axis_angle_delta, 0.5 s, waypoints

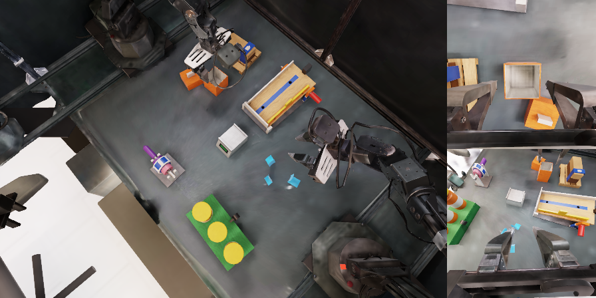R 85 -157 136, -24 68 -69, 95 31 -2, 39. L 103 177 78, 2 -25 -97, -100 -9 0, 68. Camera -187 -190 793, 19 22 -96, 74 -67 -1

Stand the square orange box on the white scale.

right position: 0.0 0.0 0.1; rotation: 0.52 -0.83 0.21 0.2; gripper: 4.0
left position: 0.0 0.0 -3.4; rotation: 0.27 0.62 -0.74 0.1; gripper: 6.9
